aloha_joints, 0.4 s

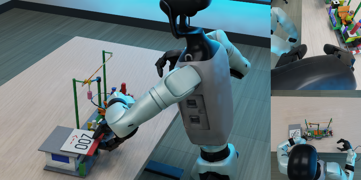R joints 19 -36 -30 -18 -2 5 32, 184 -245 134, 5 77 -63, 100 -6 0, 37, tips -12 59 127, -12 104 125, -47 42 56. L joints -57 40 -62 -6 78 -62 -61, 262 167 80, 56 81 -18, -12 -14 -98, 23, tips 11 64 126, 11 94 129, 46 40 54. Camera -291 1056 861, 37 -79 -50, -91 -42 0
[-0.986, 0.699, -1.084, -0.103, 1.355, -1.082, -1.069, 0.24, 0.011, 0.064, 0.126, 0.011, 0.094, 0.129, 0.046, 0.040, 0.054, 0.334, -0.634, -0.532, -0.319, -0.030, 0.090, 0.555, 0.38, -0.012, 0.059, 0.127, -0.012, 0.104, 0.125, -0.047, 0.042, 0.056]

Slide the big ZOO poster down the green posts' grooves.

[-0.987, 0.702, -1.082, -0.101, 1.354, -1.083, -1.069, 0.32, 0.010, 0.065, 0.126, 0.011, 0.094, 0.129, 0.046, 0.040, 0.054, 0.334, -0.634, -0.532, -0.319, -0.030, 0.090, 0.555, 0.45, -0.012, 0.059, 0.127, -0.012, 0.104, 0.125, -0.047, 0.042, 0.056]
